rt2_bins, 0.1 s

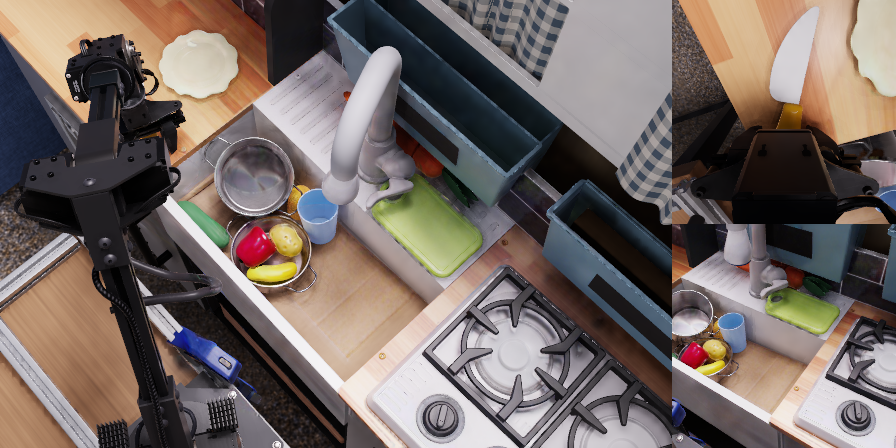R 191 318 4, -3 -9 -100, 94 -33 0, 39. Camera 26 -168 844, 28 29 -92, 73 -69 0

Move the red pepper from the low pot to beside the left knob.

0 129 127 136 127 130 124 63
